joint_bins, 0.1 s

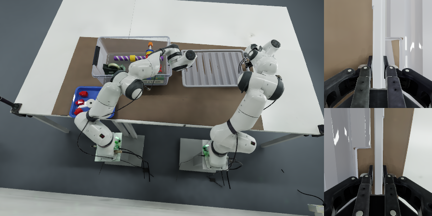R joints -17 37 -10 -89 16 136 -39, 695 -691 23, 20 3 -98, 10 -100 -1, 20. L joints -37 52 -19 -64 41 126 -70, 638 -130 24, 40 4 -92, 10 -100 0, 21. Camera -240 -4 1171, 39 2 -92, 7 -100 1

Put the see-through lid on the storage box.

127 129 128 130 128 127 127 0 128 128 128 128 128 128 128 0
